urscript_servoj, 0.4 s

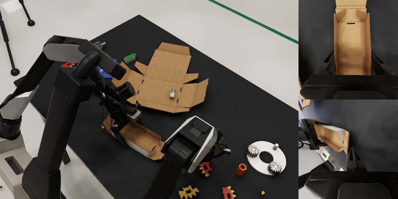R joints 4 102 -66 26 38 -8, 323 -179 30, -6 66 -75, 22 -72 -66, 0. L joints -47 109 -59 -15 -9 41, 289 -23 16, 9 -66 -74, -99 -15 1, 88. Camera -106 -516 964, 45 47 -76, 72 -69 0
servoj([0.0780, 1.7827, -1.1569, 0.4558, 0.6693, -0.1314]) # right
rq_move(255) # right
servoj([-0.8258, 1.9041, -1.0239, -0.2600, -0.1495, 0.7104]) # left
rq_move(23) # left

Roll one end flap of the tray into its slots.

servoj([0.1941, 1.7675, -1.0001, 0.1887, 0.6148, 0.0034]) # right
rq_move(51) # left
